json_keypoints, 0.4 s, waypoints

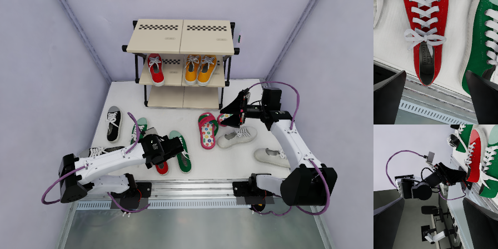R 254 -138 283, 24 95 -19, 0 -19 -98, 88. L 132 151 119, 45 19 -87, 45 -89 3, 88. Camera -113 16 849, 50 1 -86, -1 -100 -1
{"right": {"points": [225.6, -252.0, 305.1, 254.1, -127.2, 335.9, 254.4, -147.9, 229.9]}, "left": {"points": [77.8, 128.1, 223.2, 156.3, 103.0, 120.7, 108.3, 199.3, 116.9]}}

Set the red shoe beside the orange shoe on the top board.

{"right": {"points": [225.5, -252.0, 305.1, 253.9, -127.3, 336.2, 254.3, -147.8, 230.1]}, "left": {"points": [76.5, 133.3, 219.1, 155.0, 111.7, 115.8, 106.9, 208.4, 115.4]}}
